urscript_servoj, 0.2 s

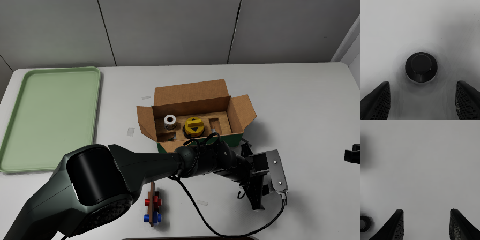R joints -35 53 -38 19 50 -39, 220 -389 215, 58 -4 -81, -7 -100 1, 36. L joints -60 136 -91 -66 20 86, 216 -231 44, 1 -71 -71, -100 -1 -1, 50. Camera -1 -2 698, 53 -1 -85, -2 -100 0
servoj([-0.6136, 0.9299, -0.6595, 0.3388, 0.8669, -0.6870]) # right
rq_move(163) # right
servoj([-1.0508, 2.3696, -1.5892, -1.1446, 0.3568, 1.5060]) # left
rq_move(128) # left

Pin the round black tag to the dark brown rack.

rq_move(165) # right
servoj([-1.0647, 2.4496, -1.7067, -1.0354, 0.3617, 1.3820]) # left
